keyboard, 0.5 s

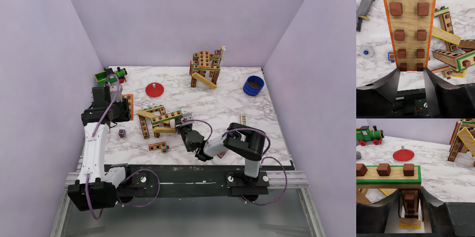R 22 807 452, -33 -1 95, 95 0 33, 31. L -235 728 414, 12 77 63, 99 -14 -2, 45. Camera 939, 2 87 48, 100 -2 0

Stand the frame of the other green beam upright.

R> d1 x31 L> d112 r43 w48 k13 q9 x45
